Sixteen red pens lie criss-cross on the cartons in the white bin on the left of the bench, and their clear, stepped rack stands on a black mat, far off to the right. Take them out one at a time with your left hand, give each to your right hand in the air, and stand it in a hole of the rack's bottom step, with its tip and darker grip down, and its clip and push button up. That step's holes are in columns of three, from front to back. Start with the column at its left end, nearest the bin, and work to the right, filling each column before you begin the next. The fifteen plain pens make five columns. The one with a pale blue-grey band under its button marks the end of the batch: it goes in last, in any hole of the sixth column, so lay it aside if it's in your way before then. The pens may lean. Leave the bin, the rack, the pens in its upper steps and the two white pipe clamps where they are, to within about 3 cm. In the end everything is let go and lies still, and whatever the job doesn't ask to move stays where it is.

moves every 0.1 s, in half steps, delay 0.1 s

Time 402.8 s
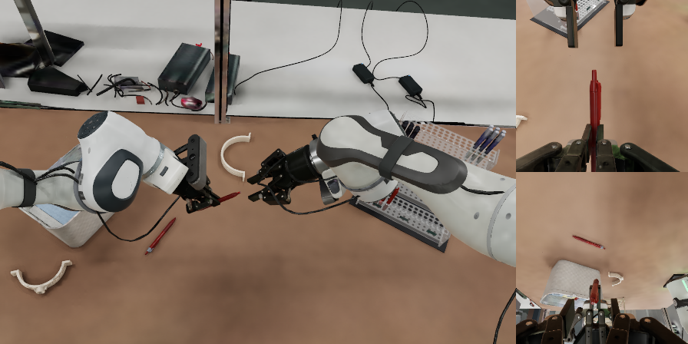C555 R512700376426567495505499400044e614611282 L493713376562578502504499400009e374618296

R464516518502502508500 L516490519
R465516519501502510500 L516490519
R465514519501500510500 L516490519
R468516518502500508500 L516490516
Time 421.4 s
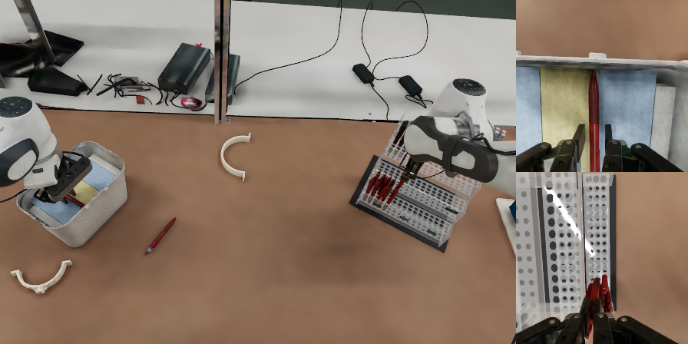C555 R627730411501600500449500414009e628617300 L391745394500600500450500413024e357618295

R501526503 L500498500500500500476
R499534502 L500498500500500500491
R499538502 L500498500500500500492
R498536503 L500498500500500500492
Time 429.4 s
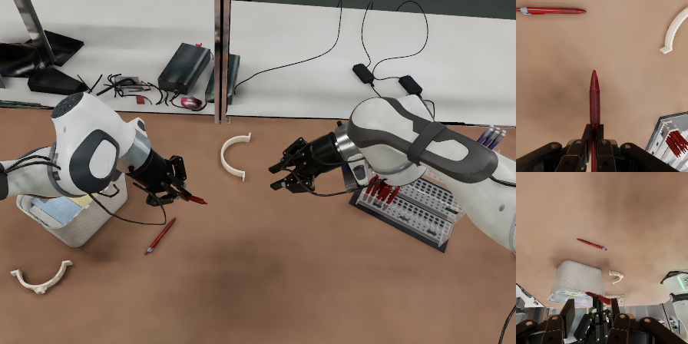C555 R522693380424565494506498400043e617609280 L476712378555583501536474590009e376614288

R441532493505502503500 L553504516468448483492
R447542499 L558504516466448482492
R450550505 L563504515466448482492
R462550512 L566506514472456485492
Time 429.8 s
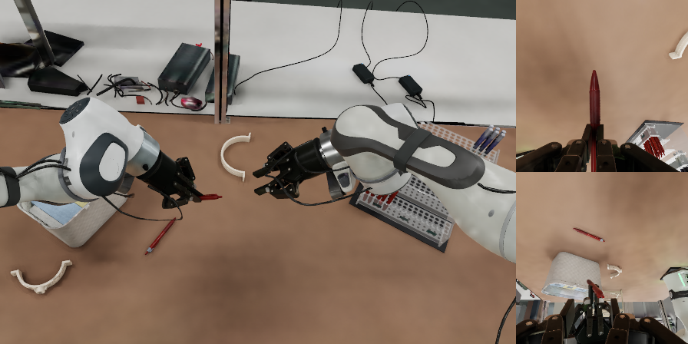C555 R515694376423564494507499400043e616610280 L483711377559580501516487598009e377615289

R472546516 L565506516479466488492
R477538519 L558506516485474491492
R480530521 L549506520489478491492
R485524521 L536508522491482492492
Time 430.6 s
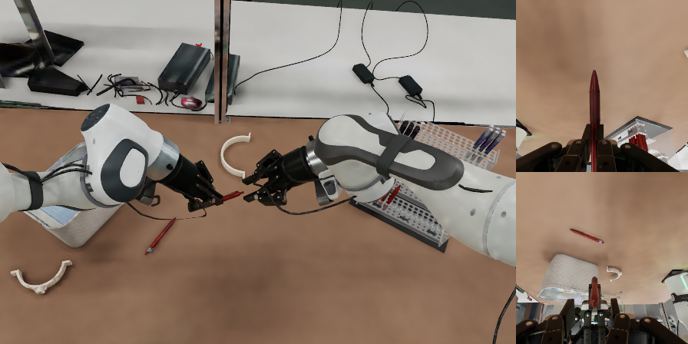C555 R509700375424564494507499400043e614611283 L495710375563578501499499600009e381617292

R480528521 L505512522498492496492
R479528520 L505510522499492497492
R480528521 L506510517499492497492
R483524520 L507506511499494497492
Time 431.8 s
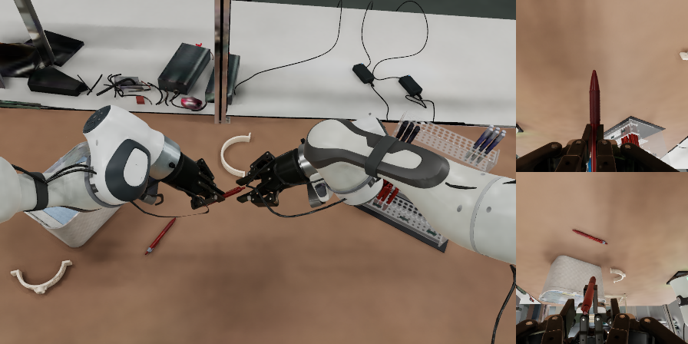C555 R506704378423564496505500400043e612613287 L496711378564577503494500600009e382619294

L498498496
R503496499 L498498496
R504496498 L498498496
R504496498 L498498496
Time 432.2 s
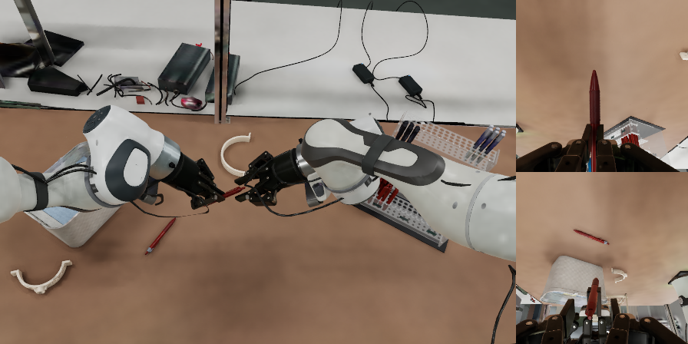C555 R505704378423564496505500400043e612613288 L496711378564577504495500600009e382619294

R505498496 L498498496
R505498496 L498498496
R505498496 L498500496
R505498496 L498500496
R505498496 L497500498
R505498496 L497502498
R505498496 L497502498
R505498496 L497502498
R505498496500500500460 L497502498
R505498496500500500460 L497502498
R503498495500500500460 L497502498
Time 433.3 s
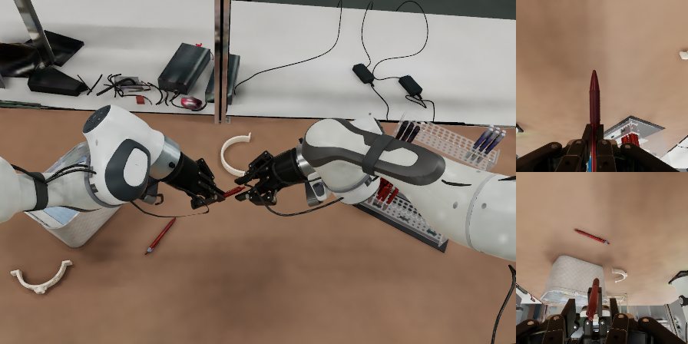C555 R505704379423564496505500400025e612613288 L496711378564577504495500600009e382618294

R503500495499500497475
R503502495499500497490
R503502495499500497491
R503502495499500497491
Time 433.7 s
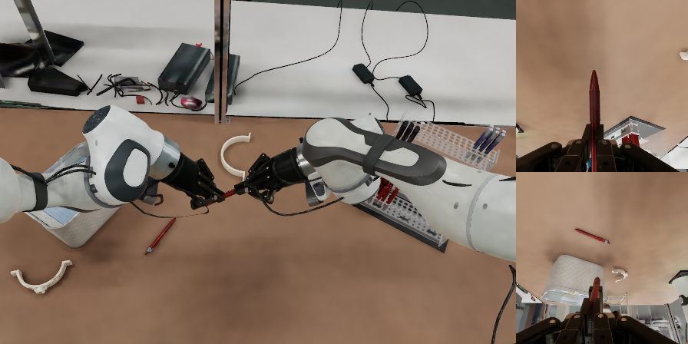C555 R505704378423564496505500400009e612613288 L496711378564577503495500600009e382618294

R503502495498500499491
R502502497
R504502498
R504502498
hold
L498500503
L498500503
L498500503
L498500503
L498500503
L498500503
L498500503
L498500503
L498500503
L498500503
L498500503
L498500503
L497500505
L497500505500500500517
L497500505500500500517
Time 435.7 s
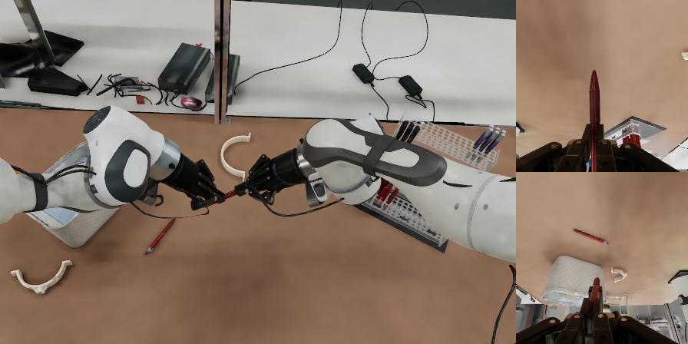C555 R505704378423564496505499400009e612613288 L496711377564577503495500600009e381618294

L471492501500500500517
L450482493500502500507
R515482507 L440496476509514505500
R536468510 L437512462517528510500
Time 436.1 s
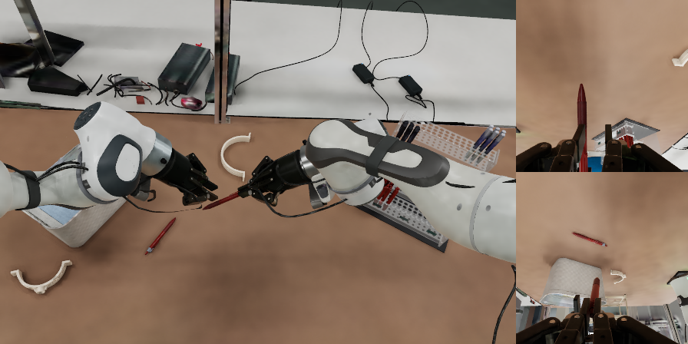C555 R508704377424564495505499400009e613612286 L488711381564577505494499600025e380617293

R563466515500502496491 L453522458521534512500
R585468518499504490491 L474524458521534512500
R589472519497506486491 L489522463521534512500
R587480518492510481491 L495520466520534514500
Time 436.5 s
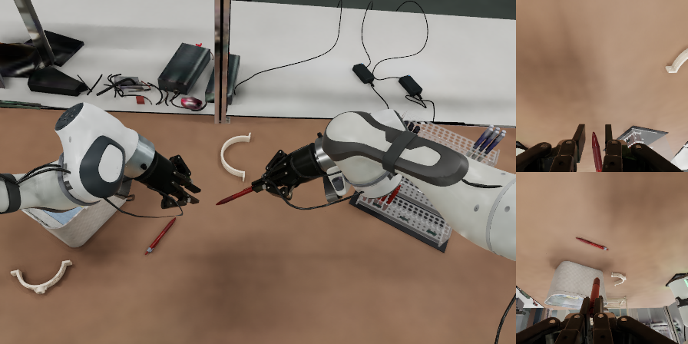C555 R519700380426567496504498400009e616610283 L480714379560580504508488599025e378615289

R585486518491512476491 L493520473521536515500
R584490520489514475491 L491520476520536517500
R553492516494510483491 L496514479515528514500
R554492519494510483491 L495516478513528513500
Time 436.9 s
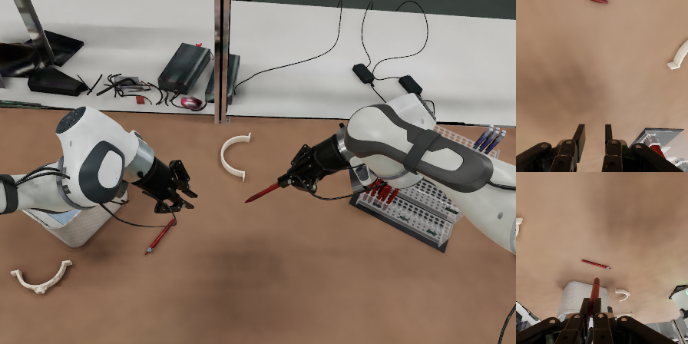C555 R534698382435576496497492400009e618609278 L477717378556583504522480595025e377614289

R560494520493512480491 L492518479515530514500
R573492523493514477491 L490522478519534516500
R550490521496510484491 L493516480513528513500
R553486525496510484491 L493516480513528513500
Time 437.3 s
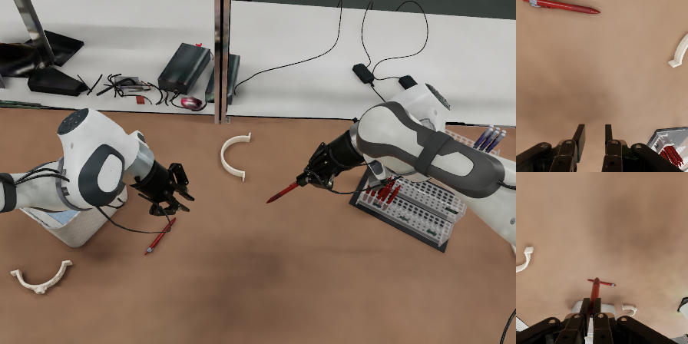C555 R546698383445583497489489401009e620608276 L475720377553585504534475591025e377615289

R558486528495510481491 L492518481514532515500
R569486532495512478491 L488522481516536516500
R546484532498510485491 L494516483512528514500
R547482535498510485491 L495516481513528513500
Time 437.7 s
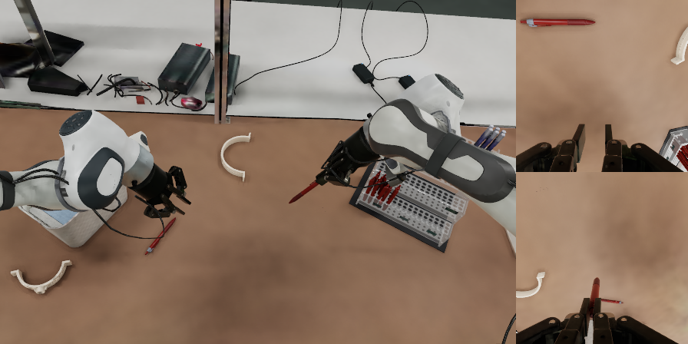C555 R556698384454589497483487402009e621608275 L473722376549587503545472585025e377615289

R552484534497512482491 L495520481515532514500
R564484536497514477491 L491522480516536516500
R543484533499510486491 L496516484512528514500
R547482535499510486491 L496516484511530513500
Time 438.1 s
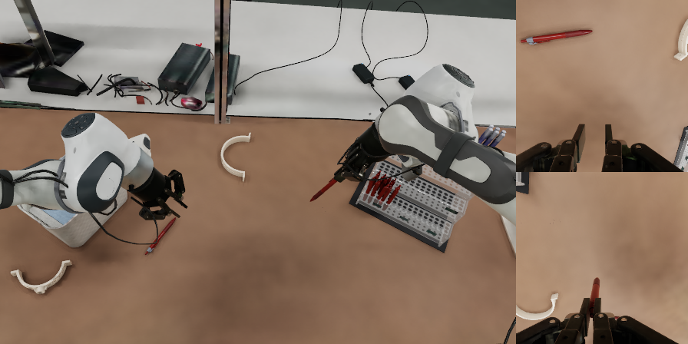C555 R567697387464593498474488404009e622607274 L470725375545589503556469577025e377615289

R553484536499510483491 L494518483512532514500
R567484540497512477491 L492522481514538515500
R544484536500508484491 L499518483512530512500
R545484538500510484491 L499520483511530513500
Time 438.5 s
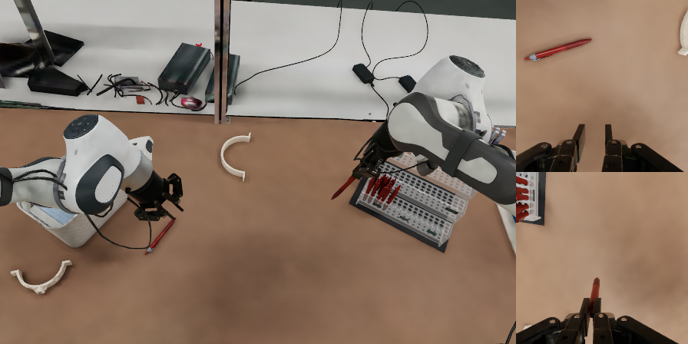C555 R580696389476597498465489407009e622607274 L467728375541591503568468566025e377615289

R551488540500510481491 L496522484511534513500
R563488543500514477491 L493524484512538514500
R542488539500510484491 L499518486509530512500
R544490543501510487491 L501520487509530512500
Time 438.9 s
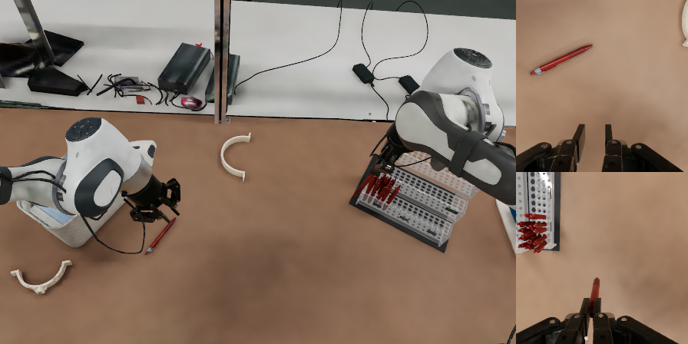C555 R592695391487599499457493410009e623607274 L464730374537593502577468555025e377615289

R550492544502510485491 L499522486511534513500
R564492548502510480491 L497526486512538514500
R543494545502506485491 L503522488509530512500
R542494546501504491491 L503522488509532512500
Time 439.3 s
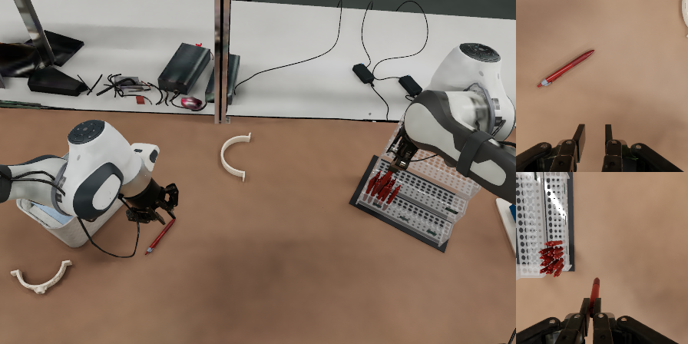C555 R604693392497600500451498413009e624607274 L461733373532595502585470544025e377615289

R547494549 L503524488508534514500
R561496553500500496491 L500528488510540515500
R544498552 L506524490507532511500
R545500553500494500491 L506526490507532511500
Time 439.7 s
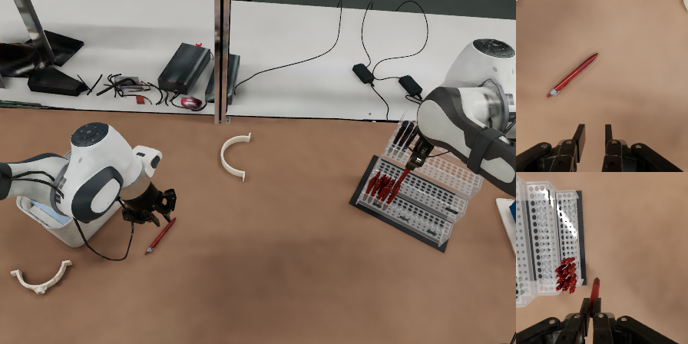C555 R613692394501600500447500415009e625607275 L459734373528596502591473532025e377615289

R549502558501492503491 L506528490507534511500
R563502561501490503491 L503530488508540514500
R547504558501490503491 L509526489505532510500
R548512559499490502491 L509526489504532512500
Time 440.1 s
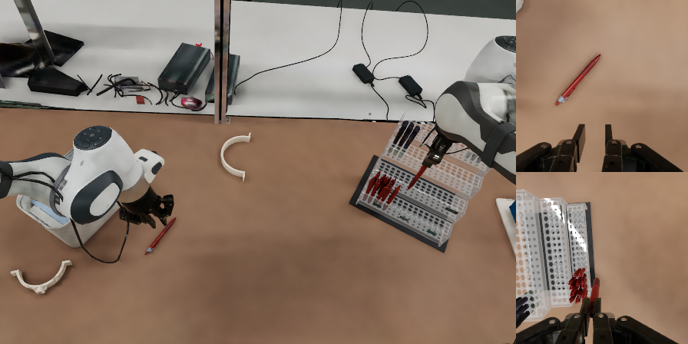C555 R625691396501600500446501416009e627608276 L456737372523597501596477518025e377615290

R549520562499488502491 L506528490506536513500
R560526567499488502491 L503530490506540513500
R545552569501488503491 L503532490506542513500
R524576573502490501491 L502534489505544515500
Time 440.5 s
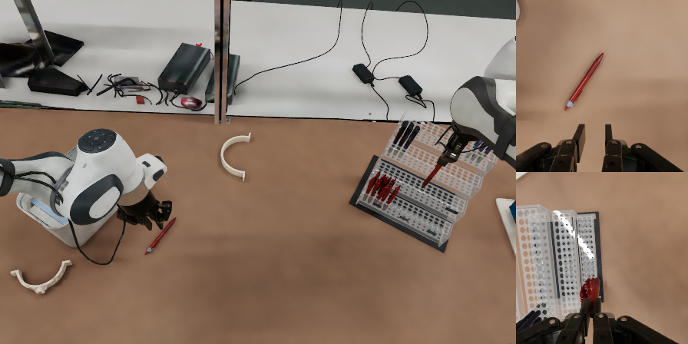C555 R634692398501600499446500416009e628608278 L453740371519598501598481505025e377615291

R502594574503490502491 L502534489505544515500
R483608571503490502491 L503534490505544515500
R477614565503490502491 L502534492505544515500
R474610559504490500491 L502532492505544515500
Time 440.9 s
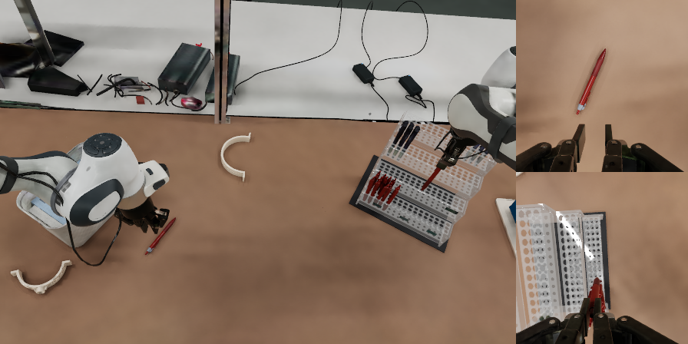C555 R638705403500600498446499416009e630611285 L450744370513599500598488484025e377616292

R470600554504490500491 L501534491505546515500
R469586551504490500491 L503532490503544514500
R471572548504490500491 L503530490503540514500
R473556545504492500491 L510526492503532511500
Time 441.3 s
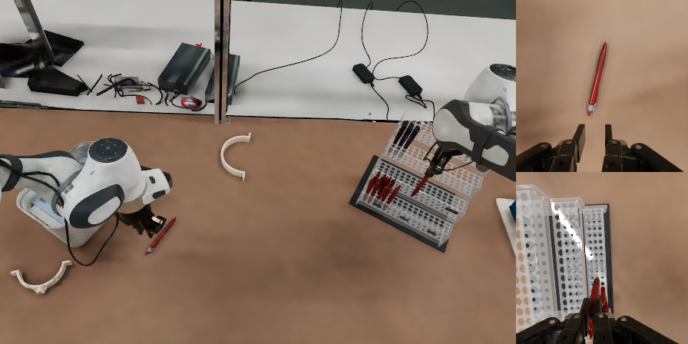C555 R636717405500600498447498415009e630613291 L446748370507600499594493467025e377617294

R475546541504492500491 L509526493502528508500
R476540539504492500491 L507526492502526508500
R476536539504492500491 L506528494502524508500
R476536539505492499491 L506526494502520508500
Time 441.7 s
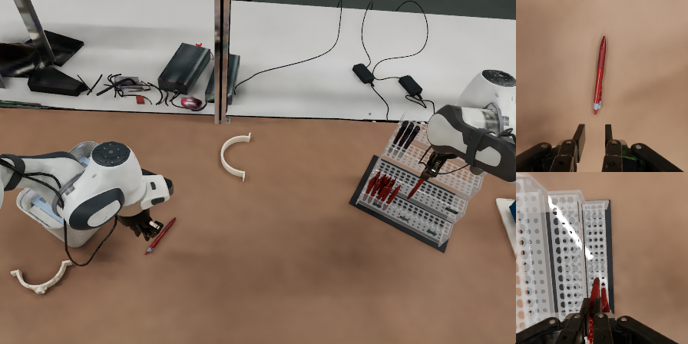C555 R636720406500600498447498415009e630614293 L444750369504600499591496459025e377618295

R476536539505492499491 L509526493503520507500
R476538539504494500491 L509524493501520505500
R476538539504494500491 L510524495501520505500
R477534538504494500491 L514522497502518504500
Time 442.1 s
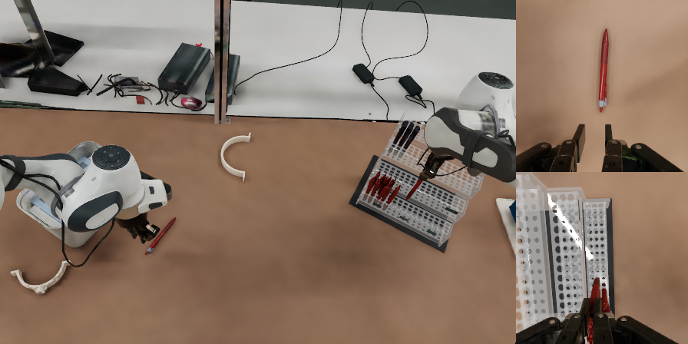C555 R636722406500600498448498415009e630614294 L442752368502600499589498454025e377618295

R477530538504494500491 L518518497502514504500
R477526538504494500491 L520514498503512502500
R477524538504494500491 L522512499503510502500
R477522538504494500491 L523510500503510502500
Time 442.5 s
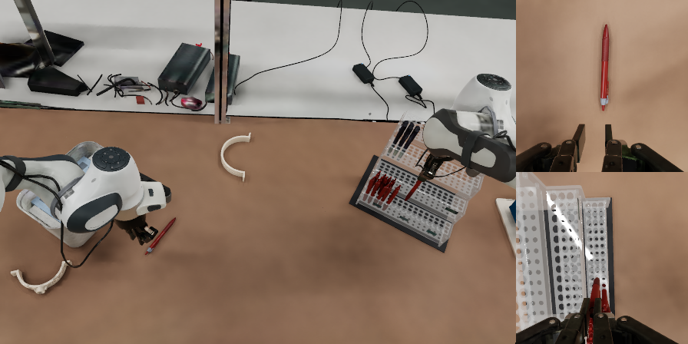C555 R636723406500600497448498415009e630615295 L441753368501600498588498452025e377618296

R477522538504494500491 L523510500503510502500
R480520533504494500491 L523510500503508502500
R488514528 L522506502
R496506519 L515504507
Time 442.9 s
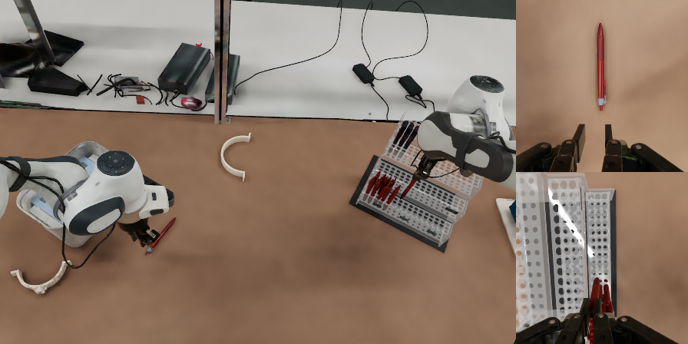C555 R633727409500600500449500414009e630616297 L443755367500600499585500448025e378619296

R503498511 L508500510
R504494505 L502498508
R503492499 L499498506
R503496495
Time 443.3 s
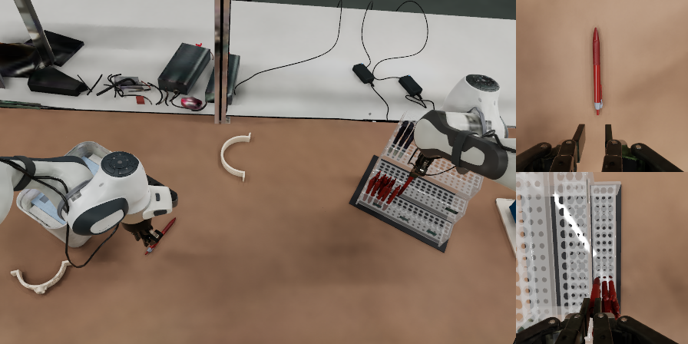C555 R632727412500600500450500414009e630617299 L444755368500600500585500448025e378619297

R502498492
R503498490
R503498490
R503498490
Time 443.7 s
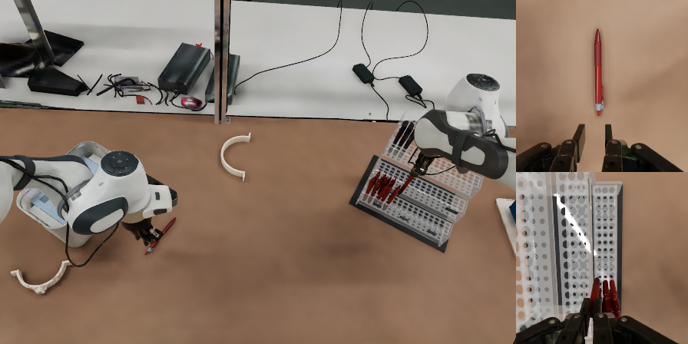C555 R633726412500600500450501413009e630617299 L444755368500600500586500449025e378619297

R501498491
R500498493
R499498495
R499498495
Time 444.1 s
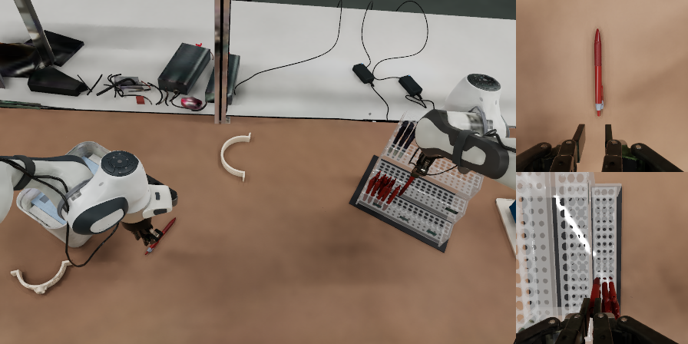C555 R633726411500600500450500413009e630616299 L444755368500600500586500449025e378619297

R498498496
R498498496
R498498496
R498498496
R498498496
R498498496
R499498495
R499500495
R499500497
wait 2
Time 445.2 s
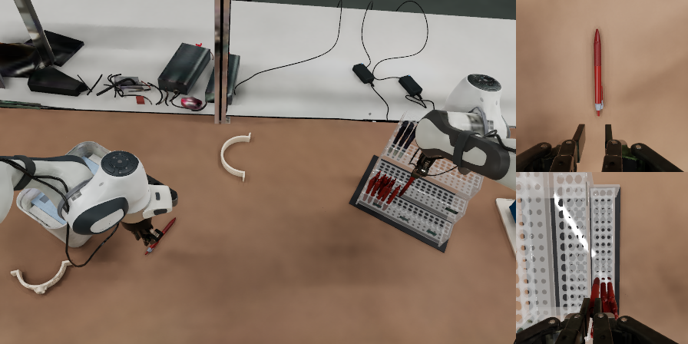C555 R633726411500600500450500413009e630616298 L444755368500600500586500449025e378620297

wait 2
R497504505 L511512521
R494506506 L527524544
R491508507 L532530552
R489510510 L541548564
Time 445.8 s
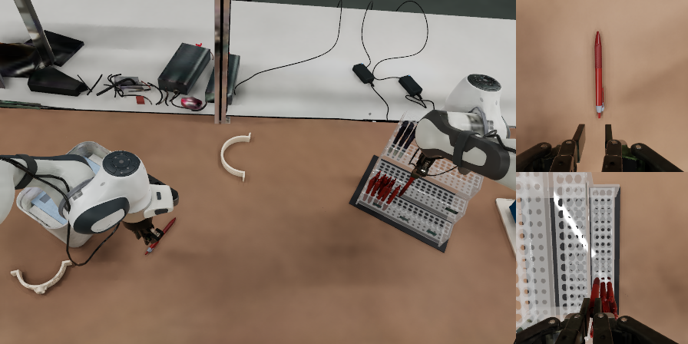C555 R632726411500600500450500413009e630616298 L445755371499600501586501448025e379621299

R488512512 L541562567
R490514513 L536562561
R491516515 L531564549
R491516515 L524560538
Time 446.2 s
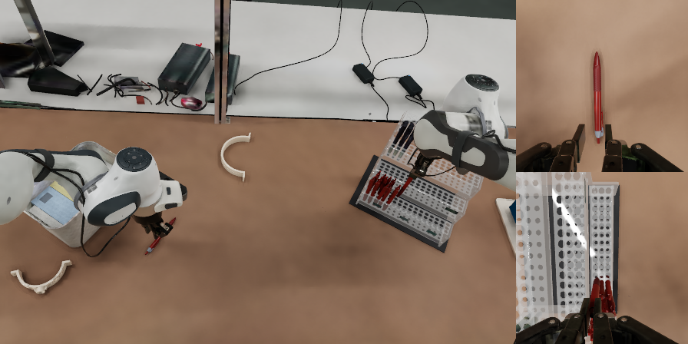C555 R631726411500600500451500413009e630616298 L449761377500600501586500448025e381627306

R490518517 L517552529
R490518520 L513546524
R490520520 L511538521
R490520520 L509532520
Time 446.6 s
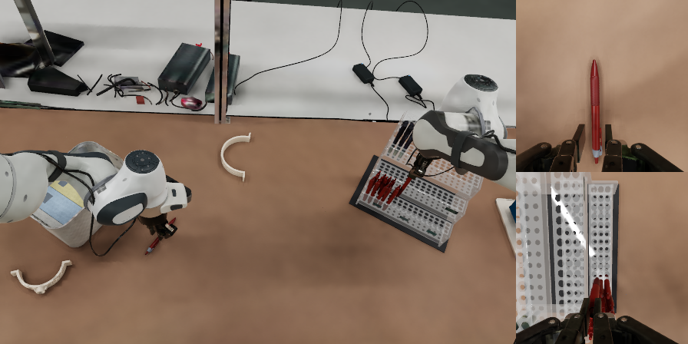C555 R631726410500600499451500413009e629616298 L451769379499600499586500448025e383633311

R492522521 L509528520
R491522523 L509528520
R490522524 L510528518
R490522524 L510530518
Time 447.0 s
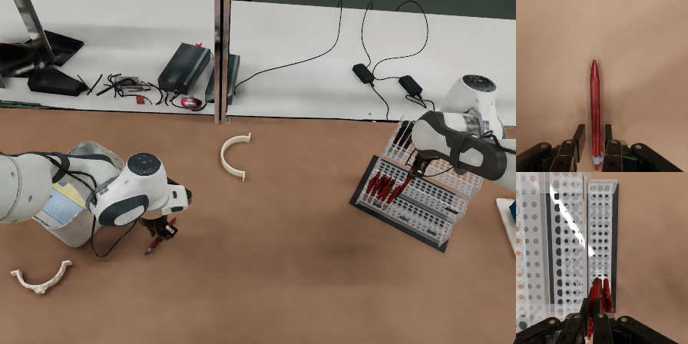C555 R630727410500600499452499412009e629616298 L450772379499600499586501448025e384634312

R492520525 L510526518
R493518524 L510520518
R494518525503506499491 L510514518
R494516525503506499491 L510510518
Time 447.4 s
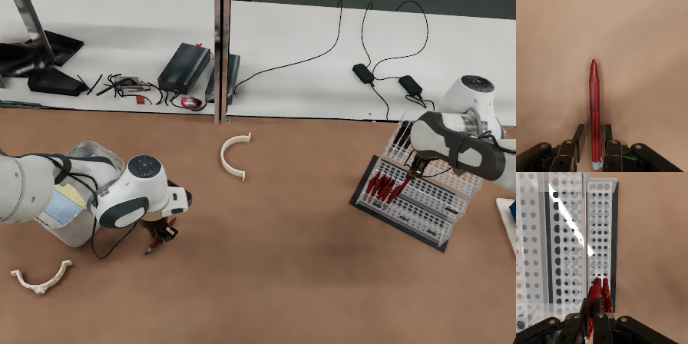C555 R630727410500600499452499412009e629616299 L451774379499600499586500448025e384635313

R494516525 L510510515
R497516521 L507508509
R499510518 L504506505
R502504515
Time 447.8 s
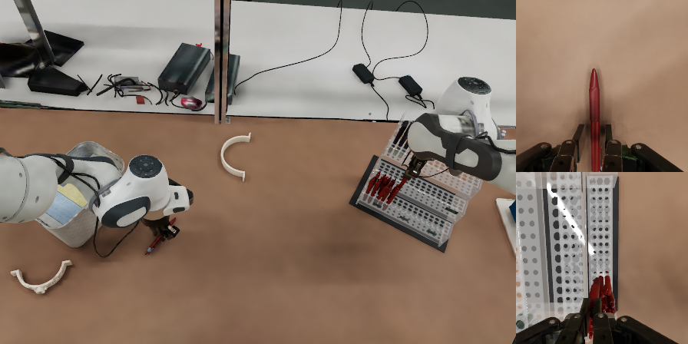C555 R628730412500600500450500414009e629617300 L452775381500600500586500449025e385637314

R505498510
R506494506
R504494500 L498496499
R503496495 L498496499
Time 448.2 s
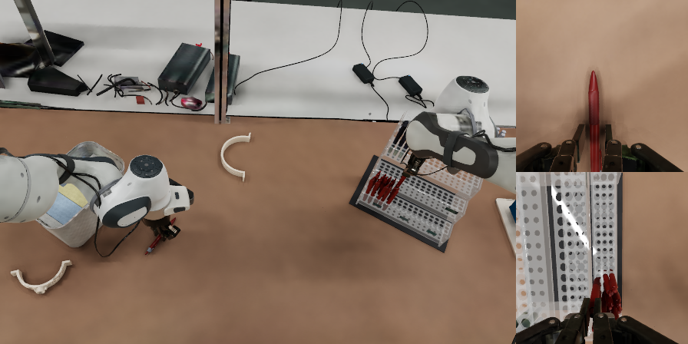C555 R629730414500600501449501414009e629618301 L452775381500600500586500449025e385637314

R500498493 L498496499
R501500491 L498498499
R501500491 L497498498
R500500493 L498498496
R501498494 L497498498
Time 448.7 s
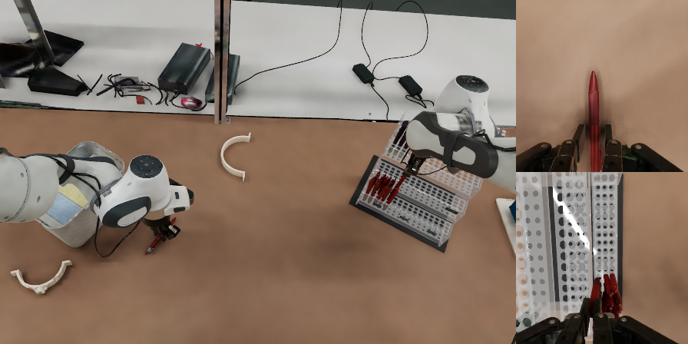C555 R629730414500600500450500414009e629618301 L452775381500600500586500449025e385637314

R500498496 L497498498
R500498496 L498498496
R499498497 L498498496
L498498496
L498498496
L497498498
L498498496
L498498496
L498498496
L498498496
R500508500 L498498499500498500475
R500516504 L498498499500498500475
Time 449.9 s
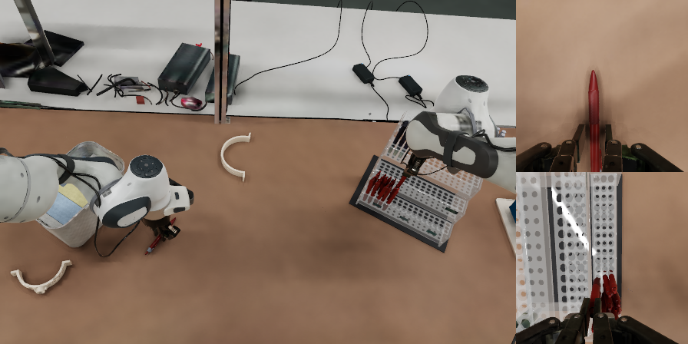C555 R629730414500600500450500414009e629618301 L452775381500600500586500449025e385637314

R500526504 L498498499500498500476
R500534504 L498498499500500500491
R501540505 L500500500500500500492
R501536510 L500500500500500500492
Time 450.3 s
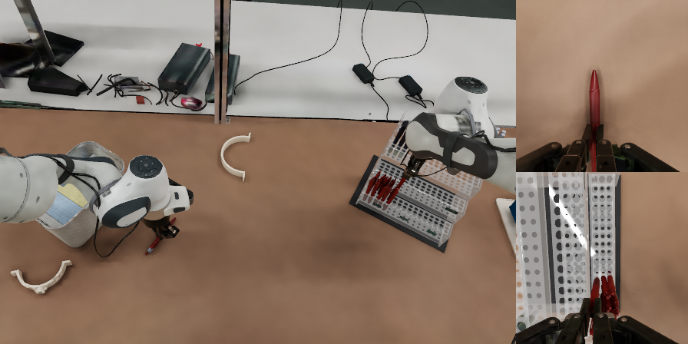C555 R629731413500600499450499414009e629618302 L452775381500600500586500449009e385637314

R501536510
R501534510
R500536507
R500542504
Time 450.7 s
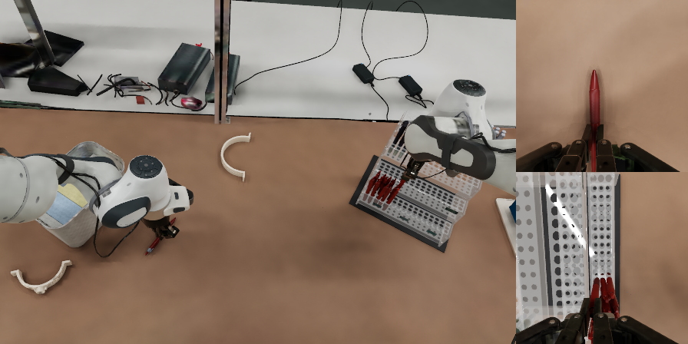C555 R629733413500600499450499414009e629619302 L452775381500600500586500449009e385637314

R500544504
R500544504
R499534506
R500526507
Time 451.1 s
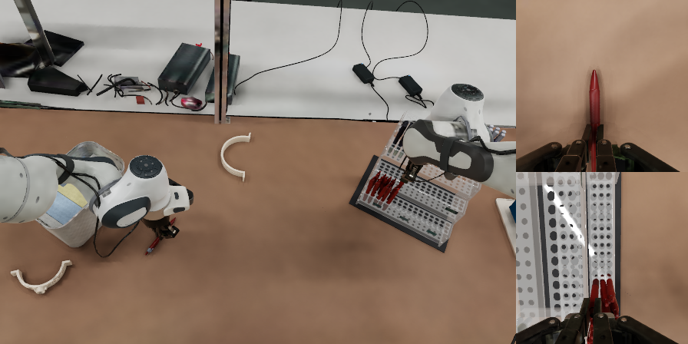C555 R629735412500600500450500414009e629619303 L452775381500600500586500449009e385637314

R500520507
R500518507
R500518507
R500512507
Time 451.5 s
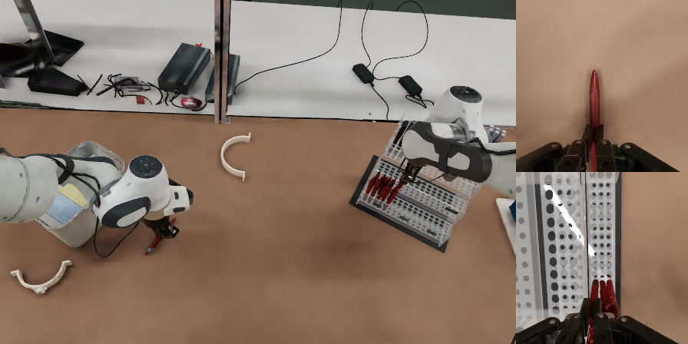C555 R629737412500600500450500414009e629619303 L452775381500600500586500449009e385637314

R500506507
R500500504
R500496504
R498494503
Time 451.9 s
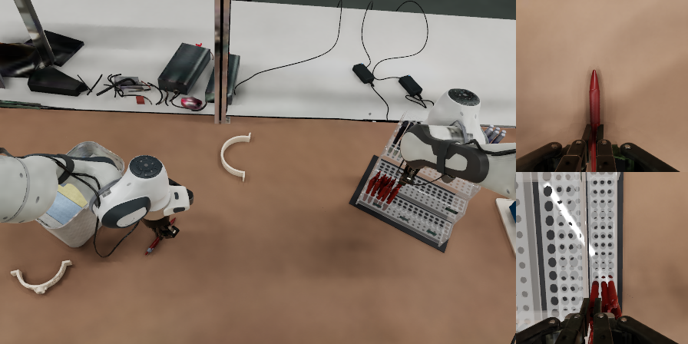C555 R629739413500600500450500414009e629620304 L452775381500600500586500449009e385637314

R499494502
R499494502
R499494502
R501494503
R500496500
R500496500
R500496500
R500496500500500500535 L502470501
R500496500500500500535 L502440501
R502496501500500500535 L502422501
